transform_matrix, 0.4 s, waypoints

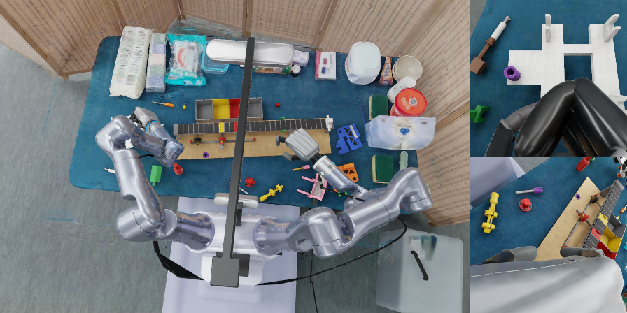R 312 -141 173, -7 60 -80, 66 62 41, 32, tips -12 98 120, -23 130 134, -28 81 85, -45 82 78, -63 85 73. L 373 402 63, -30 38 -88, 93 32 -18, 6, tips -6 95 112, 14 110 142, 16 84 79, 34 89 74, 51 87 66. Camera -70 -10 1304, 29 3 -96, 9 -100 0
right matrix: -0.746 0.663 -0.071 0.312 0.498 0.625 0.601 -0.141 0.442 0.413 -0.796 0.173; gripper: 0.032; thumb: -0.012 0.098 0.120; index: -0.023 0.130 0.134; middle: -0.028 0.081 0.085; ring: -0.045 0.082 0.078; little: -0.063 0.085 0.073
left matrix: -0.208 0.932 -0.297 0.373 0.870 0.315 0.379 0.402 0.447 -0.180 -0.876 0.063; gripper: 0.006; thumb: -0.006 0.095 0.112; index: 0.014 0.110 0.142; middle: 0.016 0.084 0.079; ring: 0.034 0.089 0.074; little: 0.051 0.087 0.066

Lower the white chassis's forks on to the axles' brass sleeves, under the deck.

right matrix: -0.859 0.507 -0.071 0.305 0.377 0.720 0.582 -0.101 0.346 0.474 -0.810 0.185; gripper: 0.030
left matrix: -0.193 0.974 -0.115 0.366 0.925 0.220 0.310 0.409 0.327 -0.047 -0.944 0.111; gripper: 0.000
